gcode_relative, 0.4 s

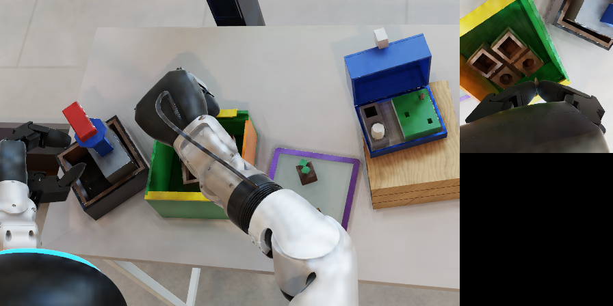R 381 90 92, 24 11 -97, 46 86 21, 2, tips -19 85 124, -17 92 119, -51 43 53. L 336 242 94, 55 -61 -57, 78 63 7, 36, tips 20 58 127, 16 96 125, 47 33 51. Camera 1 -199 854, 40 25 -88, 12 -97 -23

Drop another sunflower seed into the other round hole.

T1 G91 G1 X0.3 Y-1.4 Z-12.9 A0.0 B-0.1 C-0.2 S0.0
T2 G91 G1 X0.0 Y0.0 Z0.0 A0.0 B0.0 C0.0 S40.9
